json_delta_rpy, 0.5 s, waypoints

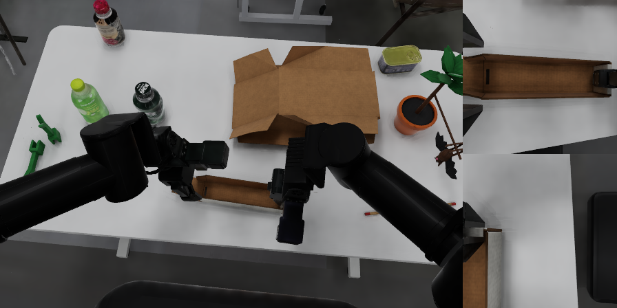R 411 -81 26, 0 1 -100, 0 100 1, 9. L 411 120 62, 0 -36 -93, -100 0 1, 64. Camera 140 4 896, 39 6 -92, 15 -99 0

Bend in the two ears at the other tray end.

{"right": {"position": {"x": 0.8, "y": -0.1, "z": 0.3}, "rotation": {"roll": -0.2, "pitch": 0.1, "yaw": 0.0}, "grip": 0.02}, "left": {"position": {"x": 1.3, "y": 18.4, "z": -28.0}, "rotation": {"roll": 7.3, "pitch": -0.3, "yaw": -0.4}, "grip": 0.42}}
